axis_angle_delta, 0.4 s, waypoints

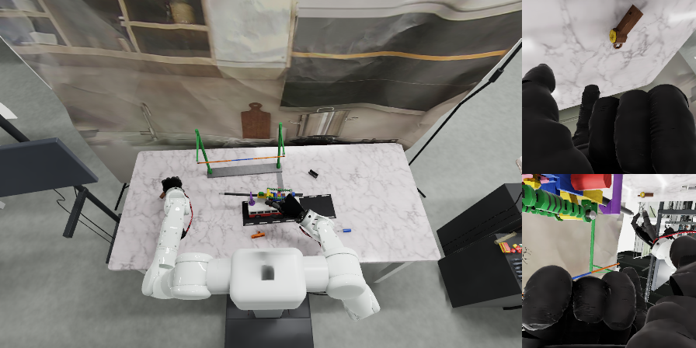R 351 -25 206, -1 86 -51, -73 -36 -58, 48, tips -11 -131 203, -15 -179 194, -12 -132 120, 20 -127 119, 24 -145 107. L 521 448 111, 30 -14 -94, 73 67 14, 38, tips -20 133 211, -11 175 197, -15 134 118, 3 130 110, 11 131 104. Camera -185 2 1382, 52 1 -85, -2 -100 -2

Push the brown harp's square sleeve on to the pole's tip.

right gripper: 5.0; thumb: 0.1 0.0 0.0; index: 0.0 0.0 0.0; ring: 0.0 0.0 0.0
left position: 2.6 11.0 -6.2; rotation: 0.14 0.59 0.80 23.6; gripper: 4.5; thumb: -0.2 -0.2 0.1; index: -0.2 0.2 0.1; ring: 0.0 0.0 0.0
